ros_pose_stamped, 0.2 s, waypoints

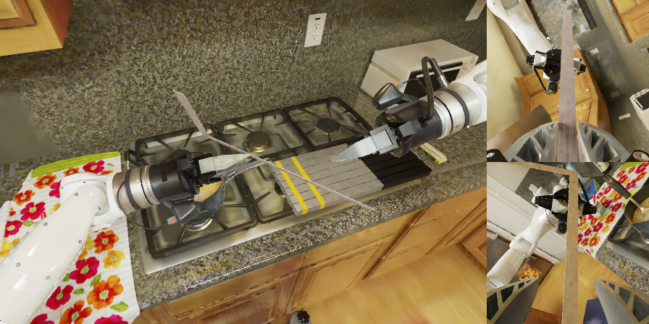R 350 -215 350, 10 93 -34, 56 -34 -75, 46. L 422 -71 330, -17 -97 18, 44 -24 -86, 16. Camera 95 56 684, 65 -24 -72, -35 -94 0
right_pose: {position: {x: 0.3501, y: -0.2147, z: 0.3504}, orientation: {x: -0.791, y: -0.217, z: -0.208, w: 0.533}}
right_gripper: {position: 0.0459}
left_pose: {position: {x: 0.4221, y: -0.0710, z: 0.3300}, orientation: {x: 0.209, y: 0.604, z: -0.759, w: 0.125}}
left_gripper: {position: 0.0162}

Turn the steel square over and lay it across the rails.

right_pose: {position: {x: 0.3494, y: -0.1878, z: 0.3404}, orientation: {x: -0.802, y: -0.212, z: -0.218, w: 0.514}}
right_gripper: {position: 0.0449}
left_pose: {position: {x: 0.4263, y: -0.0597, z: 0.3380}, orientation: {x: 0.258, y: 0.572, z: -0.764, w: 0.152}}
left_gripper: {position: 0.0000}
